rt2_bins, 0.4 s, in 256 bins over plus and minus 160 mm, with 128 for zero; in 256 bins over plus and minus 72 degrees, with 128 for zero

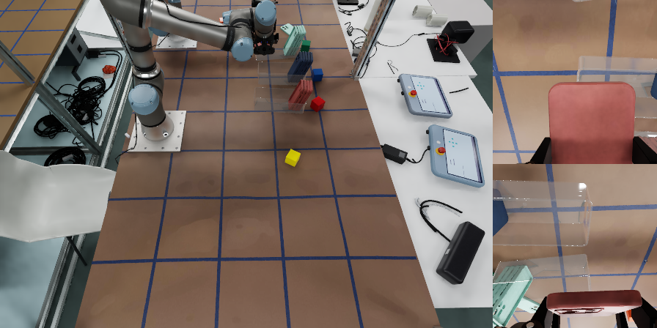R 500 -39 230, 0 57 -82, -100 0 0, 73. L 500 17 211, 0 -34 -94, 100 0 0, 72. Camera 431 -1136 1006, -1 50 -87, 100 -1 -1

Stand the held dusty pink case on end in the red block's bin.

0 131 117 127 128 128 129 110 129 133 140 128 128 127 0
